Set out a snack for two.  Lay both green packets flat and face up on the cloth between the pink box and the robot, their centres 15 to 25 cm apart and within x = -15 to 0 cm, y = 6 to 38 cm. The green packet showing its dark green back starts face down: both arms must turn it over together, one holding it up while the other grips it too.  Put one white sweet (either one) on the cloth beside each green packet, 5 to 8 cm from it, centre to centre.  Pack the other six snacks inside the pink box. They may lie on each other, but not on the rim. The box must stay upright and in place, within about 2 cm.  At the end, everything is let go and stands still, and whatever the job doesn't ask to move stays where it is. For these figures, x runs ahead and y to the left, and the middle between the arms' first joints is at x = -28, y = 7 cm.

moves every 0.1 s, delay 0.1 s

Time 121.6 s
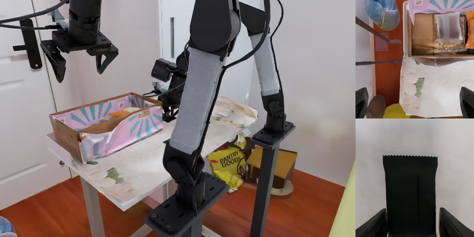C524 R488598475471593523572505570054 L442534392468590530568499574098

R500500499499499500491
R500500499499499500491
R500500499499499500493
R500500499499500500495
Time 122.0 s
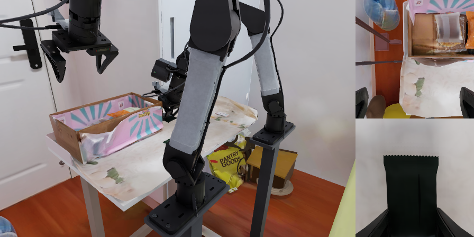C524 R488598475471593523572505570047 L442534392468590530568499574098

R500500499499500500495
R502489498499500500506 L505502505503499496495
R504477497 L510505509505499492495
R503466496493501506500 L519509518511498484491
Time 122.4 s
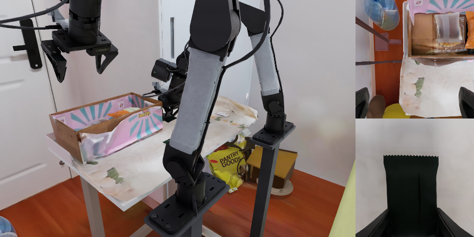C524 R489598475472593523572504570047 L442534392469590531567498574095

R498456496486503513500 L526512525516497478491
R495452494479505520500 L531515532520496473495
R498454492474506522500 L536518536522496469500
R503459483470506522500 L538518539523496467500
